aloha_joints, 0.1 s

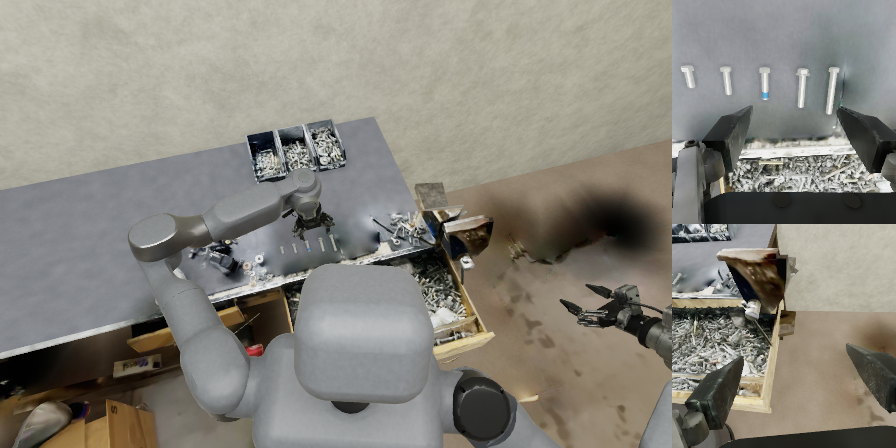R joints -126 39 111 94 40 -23 -75, 304 -565 233, 69 41 -59, 51 -86 0, 88. L joints -23 -53 59 -94 -166 15 -80, 508 110 82, 12 -7 -99, 33 -94 10, 71. Camera -120 31 1181, 52 1 -85, 6 -100 2
[-0.395, -0.929, 1.025, -1.638, -2.897, 0.261, -1.397, 0.81, -2.202, 0.688, 1.934, 1.633, 0.705, -0.398, -1.309, 1.00]

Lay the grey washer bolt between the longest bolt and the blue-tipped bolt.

[-0.398, -0.922, 1.003, -1.653, -2.907, 0.259, -1.424, 1.00, -2.202, 0.688, 1.934, 1.633, 0.705, -0.398, -1.309, 1.00]
